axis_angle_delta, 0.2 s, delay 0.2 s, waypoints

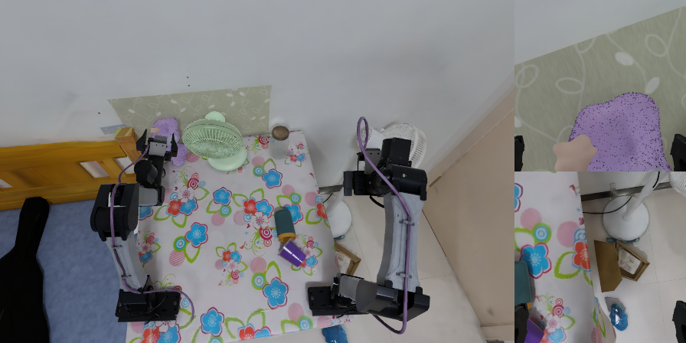R 272 -359 606, 47 0 -88, -2 -100 -1, 90. L 553 307 520, 98 -4 22, 4 -95 -32, 90. Camera -119 -37 1312, 53 -2 -85, -3 -100 0

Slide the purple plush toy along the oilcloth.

right position: 0.0 0.0 0.0
left position: 4.7 -0.6 0.6; rotation: -0.10 0.96 -0.26 1.2
